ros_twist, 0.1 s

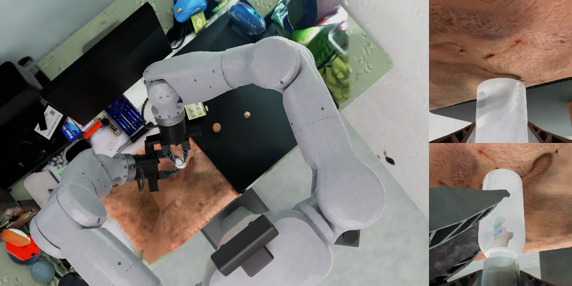R 280 13 104, -61 32 -72, -44 -90 -2, 20. L 276 18 60, -43 -68 -60, 85 -53 0, 28. Camera 169 -20 1366, 7 -6 -100, -62 -79 0

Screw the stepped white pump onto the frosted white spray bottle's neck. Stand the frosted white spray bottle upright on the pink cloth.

right_twist: {linear: {x: -0.003, y: -0.004, z: 0.005}, angular: {x: 0.01, y: -0.01, z: -1.06}}
right_gripper: {position: 0.000}
left_twist: {linear: {x: 0.000, y: 0.003, z: 0.005}, angular: {x: -0.02, y: 0.02, z: 0.44}}
left_gripper: {position: 0.000}
